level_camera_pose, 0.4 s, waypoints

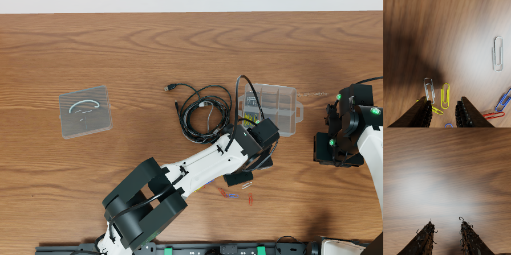R 305 786 194, 0 100 -2, 99 0 -14, 17. L 80 860 182, 2 100 1, 27 0 -96, 16. Camera 897, -3 94 34, 100 3 0
R576696299500600498599500486017 L520715296502600501527500404016

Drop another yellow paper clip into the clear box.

R576696298500600498599500486018 L519721295499600498528499404018
